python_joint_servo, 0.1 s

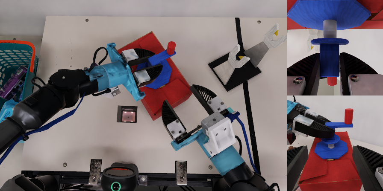R joints 47 43 -13 52 -22 -46, 244 -119 213, 85 51 -17, 51 -86 0, 70. L joints -33 92 -59 -92 25 -74, 346 -52 198, 46 -78 -42, 86 50 2, 26. Camera 110 -32 700, 27 1 -96, 1 -100 -1
right.servo_j([0.827, 0.746, -0.232, 0.901, -0.389, -0.800])
right.gripper.move(0.070)
left.servo_j([-0.576, 1.607, -1.027, -1.611, 0.431, -1.296])
left.gripper.move(0.026)

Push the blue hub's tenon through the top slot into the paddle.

left.servo_j([-0.578, 1.642, -0.998, -1.604, 0.419, -1.277])
left.gripper.move(0.000)
